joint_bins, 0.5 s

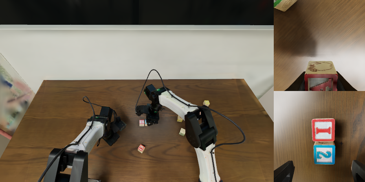R joints 28 126 102 -62 -13 -60, 370 -11 61, -5 22 -97, 100 -1 -5, 70. L joints -8 84 47 -45 8 36, 255 192 57, 13 -16 -98, -70 -71 2, 30. Camera -56 71 840, 64 -1 -77, -1 -100 1

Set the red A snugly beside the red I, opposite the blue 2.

101 96 103 117 126 99 195 117 149 167 105 131 152 0
